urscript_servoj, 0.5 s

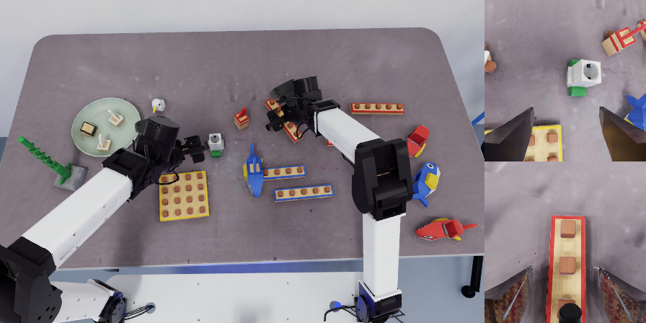R joints 15 131 95 -18 -10 -13, 538 -118 18, 51 33 -80, 53 -85 -1, 56. L joints -26 86 60 -25 0 -35, 361 132 125, 55 -26 -79, 6 -93 35, 56. Camera 2 5 866, 41 -1 -91, 0 -100 1
servoj([0.2626, 2.2807, 1.6652, -0.3107, -0.1709, -0.2353]) # right
rq_move(94) # right
servoj([-0.4519, 1.5022, 1.0462, -0.4417, -0.0079, -0.6041]) # left
rq_move(92) # left

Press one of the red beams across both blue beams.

servoj([0.2633, 2.2954, 1.6814, -0.3055, -0.1672, -0.2300]) # right
rq_move(255) # right
rq_move(93) # left
